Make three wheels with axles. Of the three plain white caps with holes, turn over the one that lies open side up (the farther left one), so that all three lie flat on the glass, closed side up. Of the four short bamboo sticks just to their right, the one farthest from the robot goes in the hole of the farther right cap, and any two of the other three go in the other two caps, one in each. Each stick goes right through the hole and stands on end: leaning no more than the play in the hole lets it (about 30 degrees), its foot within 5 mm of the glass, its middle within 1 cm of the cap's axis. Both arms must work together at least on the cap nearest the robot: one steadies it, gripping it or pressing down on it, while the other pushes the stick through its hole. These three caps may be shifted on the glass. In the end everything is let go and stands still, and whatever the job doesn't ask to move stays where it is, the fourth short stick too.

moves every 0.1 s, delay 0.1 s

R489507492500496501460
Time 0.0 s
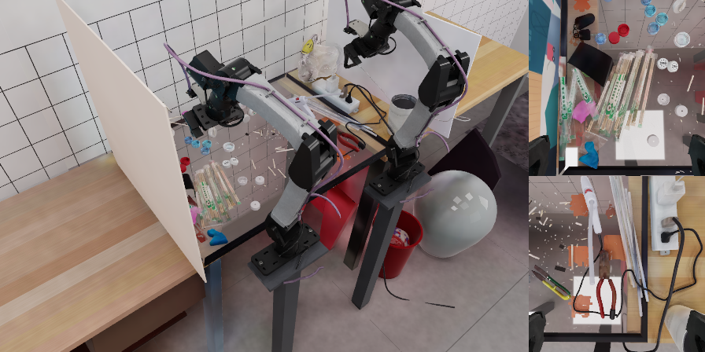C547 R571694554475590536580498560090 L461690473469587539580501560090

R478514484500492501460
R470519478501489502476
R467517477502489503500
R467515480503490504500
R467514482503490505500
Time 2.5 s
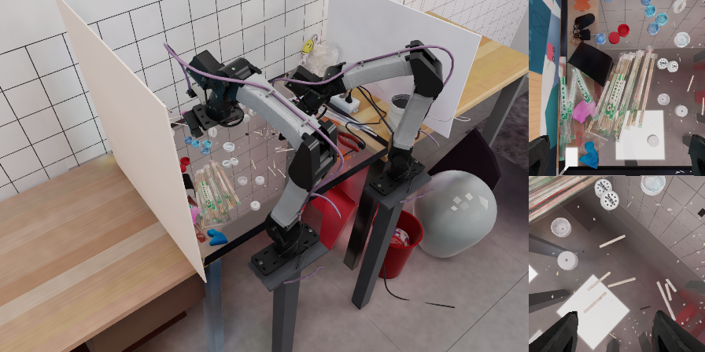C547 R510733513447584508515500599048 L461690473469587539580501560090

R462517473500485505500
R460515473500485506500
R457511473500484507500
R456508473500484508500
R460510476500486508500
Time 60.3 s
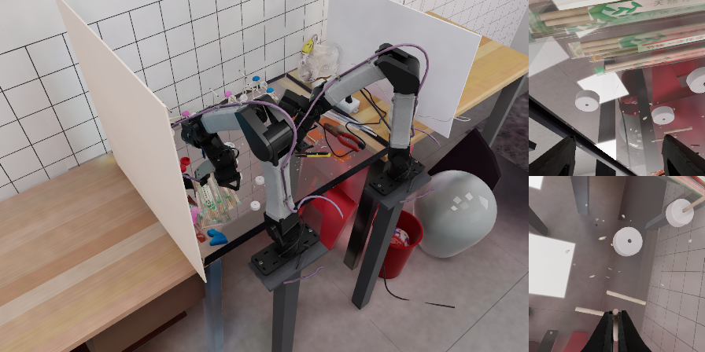C547 R510752502452586481430476567003 L474746477531595509480497598056

R493471494483515519500 L523504511495500495500
R499472492481517519500 L532509518495499495500
R498470493480518520500 L534511523496498496500
R491472494480518521500 L532513525497496497500
R486475495480518521500 L530515526497495497500
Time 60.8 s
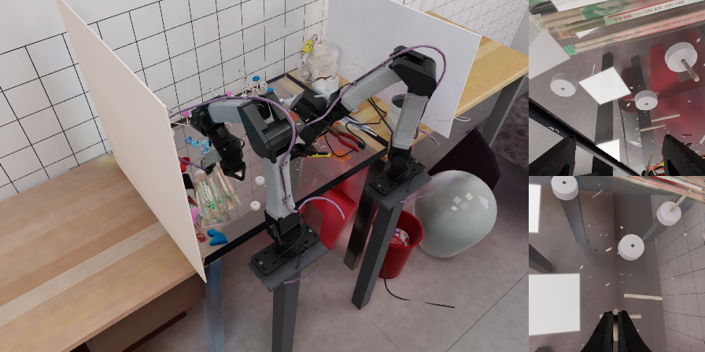C547 R514750499439576479448482584003 L481745485532595507484498599056

R482477498481518522500 L529517526497495498500
R480477499482517522500 L527517524498495498500
R480474500486513520500 L520514517498495498500
R479473501487512520500 L513518511498495498500
R480477500487511518500 L509521506498495498500
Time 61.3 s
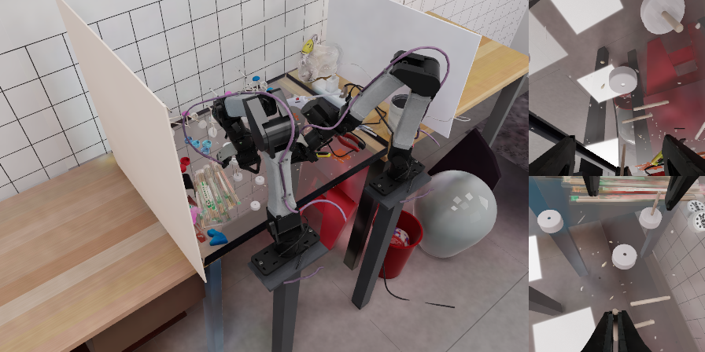C547 R513751499426565481468492595003 L491748494532594507484499599056

R484482499488511517500 L508523504498496498500
R486482500491508514500 L508518502498498499500
R484481501495505513500 L506515501
R483481501498503512500 L504514499
R484485500499502510500 L504516498498498499500
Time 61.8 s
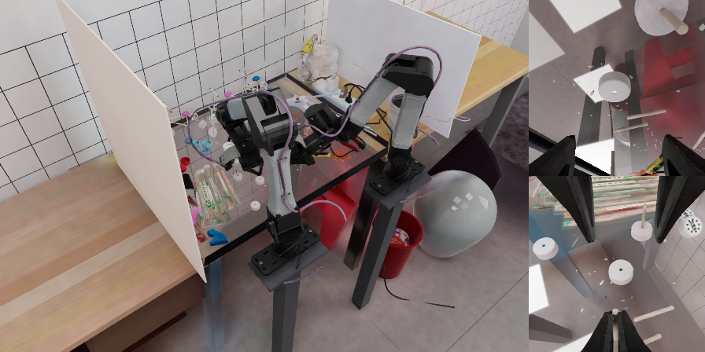C547 R510751498419555483480501598003 L493753497532594508481499598056

R484486500499501510500 L504517497497499498500
R483486500500501510500 L504517497497499498500
R482486500500501510500 L504517496498499498500
R483482500500501510500 L504513496
R484478502500501510500 L504510496
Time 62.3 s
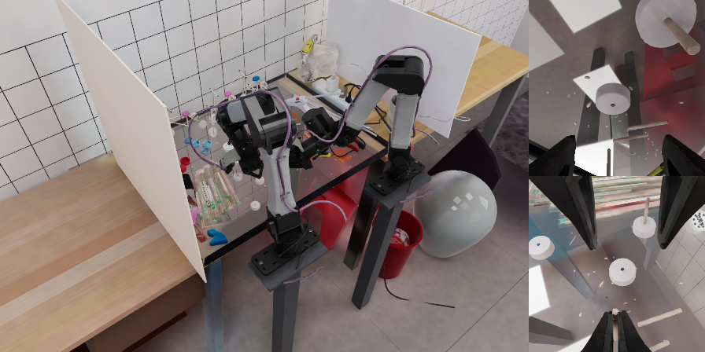C547 R509755497419556483481503598003 L493757497532594507480499598056

R485476503501501511500 L503508497
R486477502501500511500 L504508496
R487478502500500510500 L504507496497499498500
R488479501500500510500 L504507495497499498500
R488479501500500509500 L504507495497499498500
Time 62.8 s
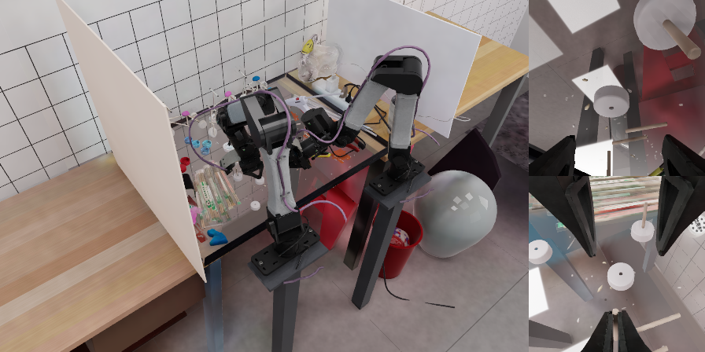C547 R508754498418555483481502598003 L493757497532594508480498598056

R489479501500500509500 L504507495497499498500
R489480501500500509500 L504507495497499498500
R489480501500500509500 L504507495497499498500
R489480501500500509500 L504506495497499499500
R489480501500500509500 L504506495497499499500
R489480501500500509500 L504506496
R490481501500500508500 L504505496
R492484501500500507500 L504505496
R494488500500500505500 L503505496
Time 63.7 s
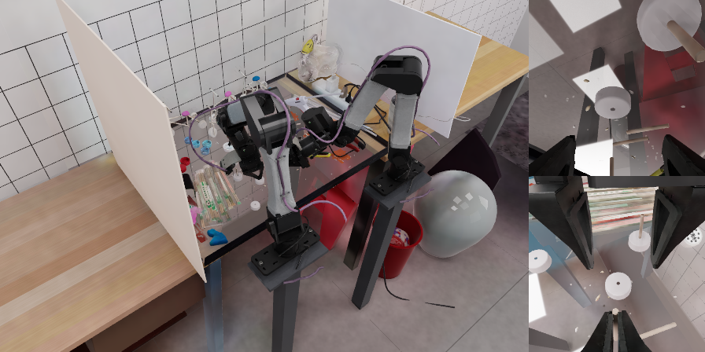C547 R506752498416552484482501598003 L493758497532594507480499598056

R496490500500500504500 L503505496
R497492500500499503500 L503505496
R497492500 L503505496
R497493499 L503505496
R498493499 L503505496
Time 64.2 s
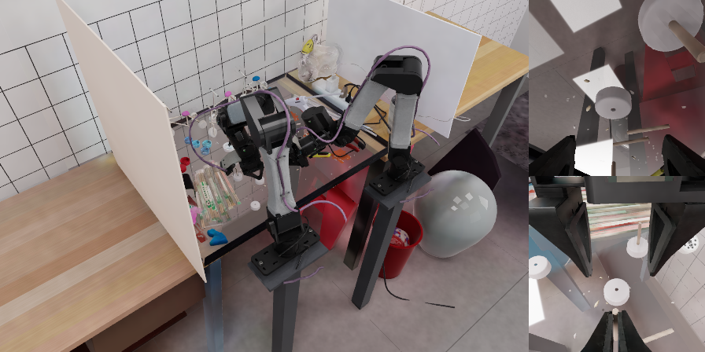C547 R505751498415550484482501598003 L493758497532594507480500598056

R498493499 L502503497
R498493499 L501501499
R498493499
R498494499
R498493499
R498494499 L500506500
R498494499 L500511500
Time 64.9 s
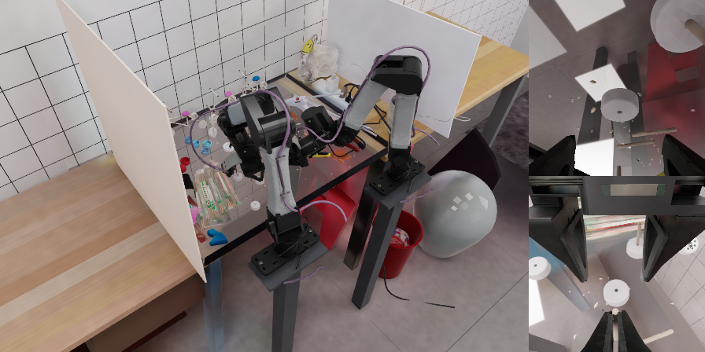C547 R505751498415550484482501598003 L494759496533594506479501598056

R499494499 L500510500
R499494499 L500510501
R498494499 L499508503
R498494499 L500509503
R499494499 L500510502
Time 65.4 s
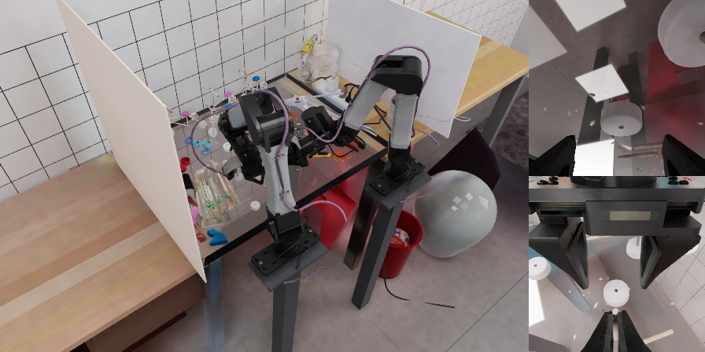C547 R505751498415550484482501598003 L494763496533594505479502598056

R499494499 L500510502
R498494499 L499510502
R499494499 L499508502
R499494499 L499505501
R499494499 L499502501
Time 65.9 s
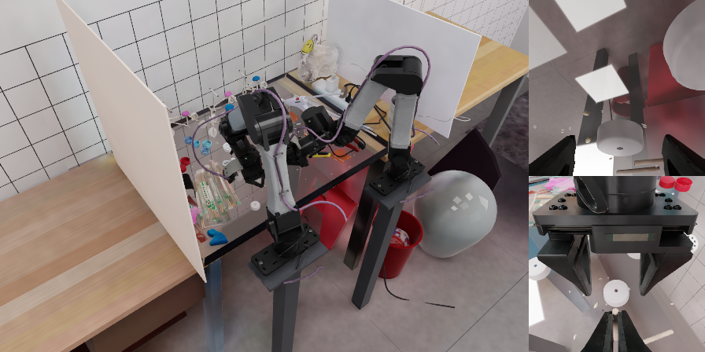C547 R505751498415550484482501598003 L494766496533594505479502598056

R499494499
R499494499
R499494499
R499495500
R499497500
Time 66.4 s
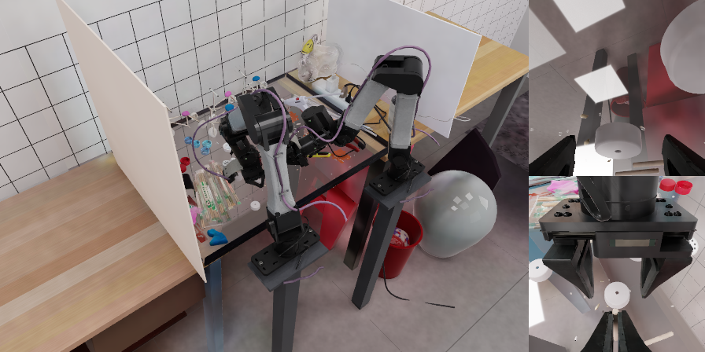C547 R505750498414549484481501598003 L494767496533594506479501598056

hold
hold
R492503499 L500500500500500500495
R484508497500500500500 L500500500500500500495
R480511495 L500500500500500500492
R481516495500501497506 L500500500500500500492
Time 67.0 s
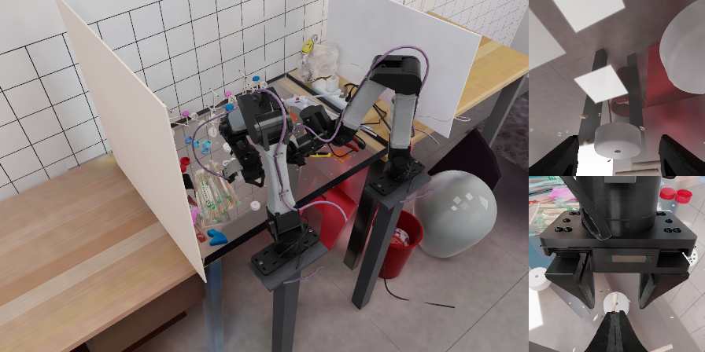C547 R502749497414547482480500598000 L494767496533594506479501598051

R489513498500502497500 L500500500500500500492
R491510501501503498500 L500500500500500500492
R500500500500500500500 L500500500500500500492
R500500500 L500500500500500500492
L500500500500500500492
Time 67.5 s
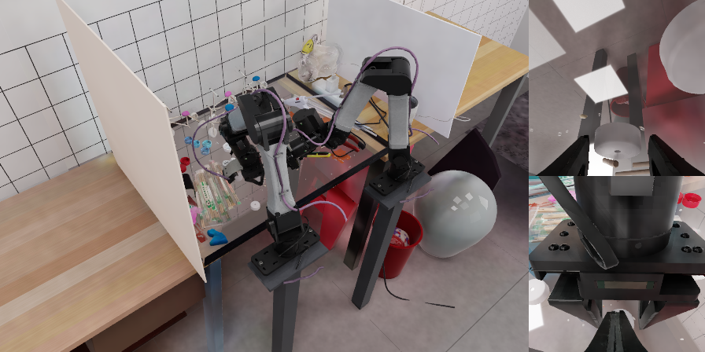C547 R497750496414547481479500598000 L494767496533594506479501598037

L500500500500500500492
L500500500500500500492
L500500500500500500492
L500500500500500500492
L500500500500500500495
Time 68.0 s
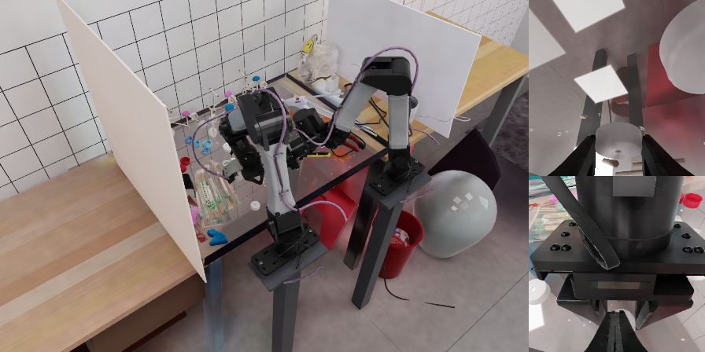C547 R497750496414547481479500598000 L494767496533594506479501598029

R501501500500500500518 L500500500500500500516
R501501500500500500518 L500500500500500500516
R501501500500500500512 L500500500500500500511
hold
hold
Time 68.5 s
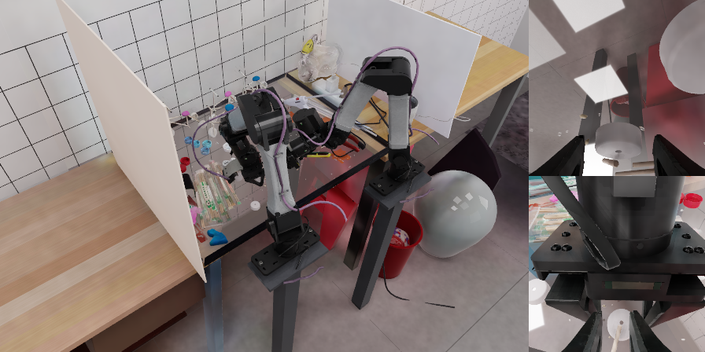C547 R498750496414547481479500598017 L494767496533594506479501598044

hold
R505502501501502492500 L497489499
R510502502502504484500 L494478497
R518504502503506477500 L487467491
R525510501503507473500 L481456488
R526520500502506476500 L483462489
R533529499502506474500 L486470478
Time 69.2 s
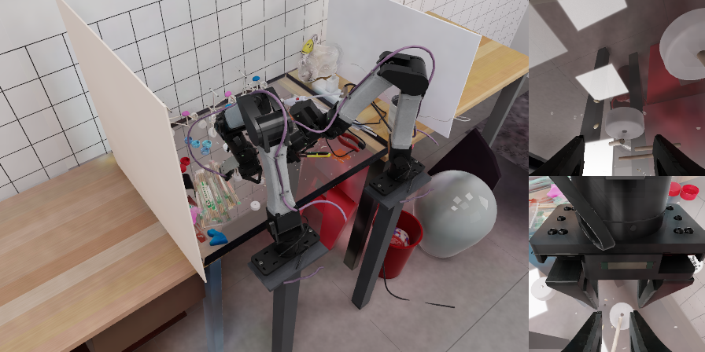C547 R500746496420558484482501598017 L491760495533594506478502598044

R537529498503507473500 L489479466
R533521498503506477500 L489483463
R519512500503507478500 L489485458
R507511503503507477500 L490487457500503500500
R501512503503507478500 L491489460500503500500
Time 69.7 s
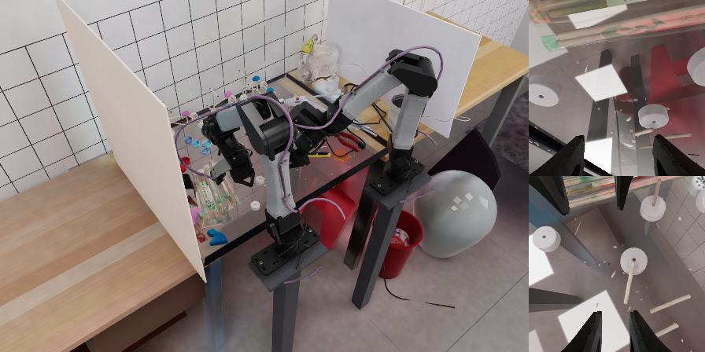C547 R508750494436576489487504599017 L486755484534594506477502597044

R501517503503507476500 L491489458501504501500
R506522504503507473500 L491489457501504501500
R506520504503506474500 L492490460501504501500
R503517504504507472500 L495491473500504501500
R503517504504507469500 L500493486500505500500
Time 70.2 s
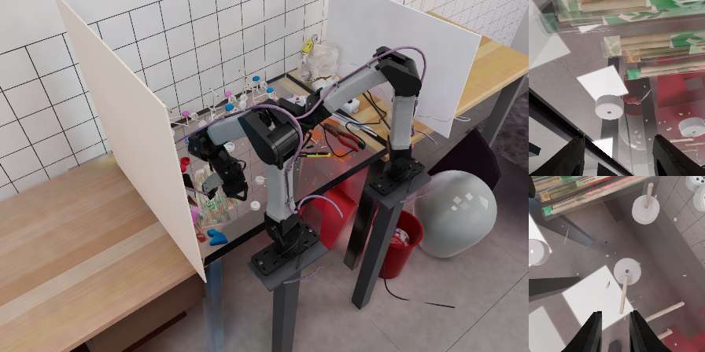C547 R502750495452588493494505600017 L481753469533594507476501597044

R501517503505507466500 L502493493500504500500
R505518504505508464500 L502494495
R511520504505507465500 L501494495
R517522504505506467500 L501494495
R522522504504505471500 L501494496
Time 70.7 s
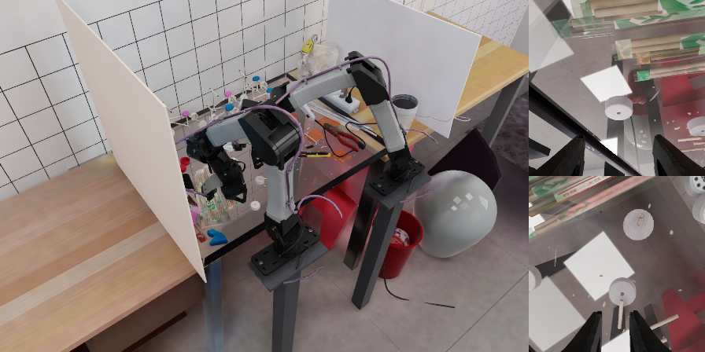C547 R491750495477597497502504600017 L481753467534594506479501598044

R524522503504504477500 L501494496
R524521502503502483500 L501494496
R522521501503501487500 L501494496
R517522501503501490500 L501494496
R515524501503501491500 L501494496
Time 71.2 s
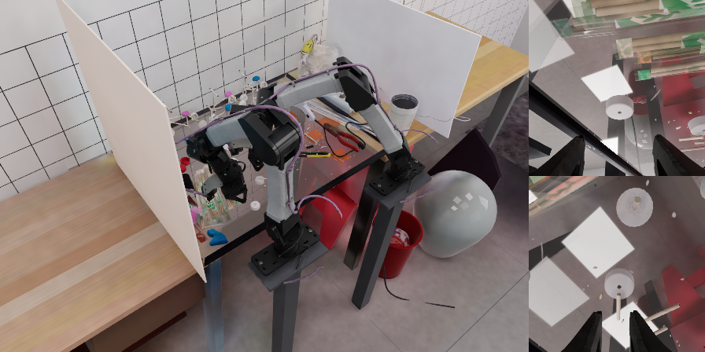C547 R493753496491600498506502600017 L481753467534594506479502598044

R515525501503500491500 L500495497
R516524501503500491500 L500497498
R514521501503500491500
R514519501503500491500
R513518501503500492500
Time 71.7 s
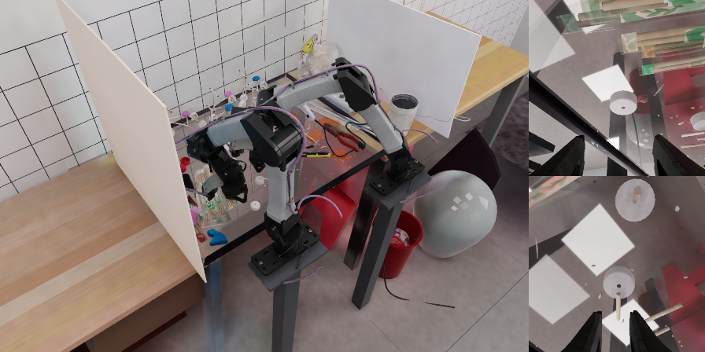C547 R494754496492600498506502600017 L482752466534594506480501598044

R513517501503500492500
R513517501503500492500
R513517501503500492500
R513517501503500492500
R513517501503500492500
R513517501503500492500
R513517501503500492500
R512515501503500493500
R510510501502500495500
